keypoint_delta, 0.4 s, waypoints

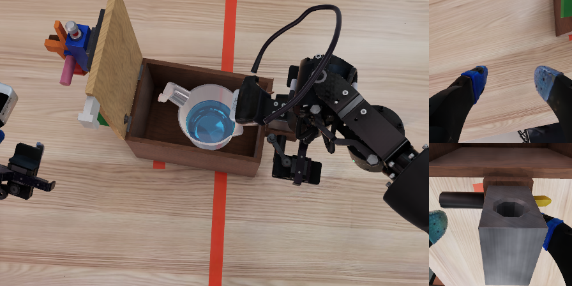R 118 714 186, 0 100 0, 19 0 98, 86. L -251 638 157, 13 87 47, 95 4 -32, 48. Camera 819, 0 97 24, 100 0 0

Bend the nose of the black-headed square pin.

R483501501504500504501500495 L500500500504500499496500501
